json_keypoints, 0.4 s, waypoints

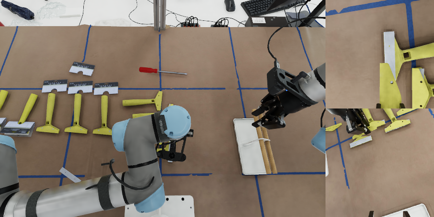R 369 -324 214, -14 35 -93, 91 -32 -26, 45. L 354 -55 82, 14 -6 -99, 16 99 -3, 27. Camera 188 6 779, 36 -2 -93, -2 -100 2
{"right": {"points": [386.1, -365.1, 325.0, 339.5, -313.4, 222.0, 398.4, -333.9, 205.3]}, "left": {"points": [337.4, -48.0, 200.9, 358.1, -31.5, 81.5, 350.7, -78.1, 83.1]}}

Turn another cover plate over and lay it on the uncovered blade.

{"right": {"points": [356.0, -434.2, 320.9, 325.2, -422.8, 201.2, 384.9, -445.6, 200.7]}, "left": {"points": [344.8, -94.5, 194.2, 353.5, -69.1, 76.7, 351.1, -88.9, 74.0]}}
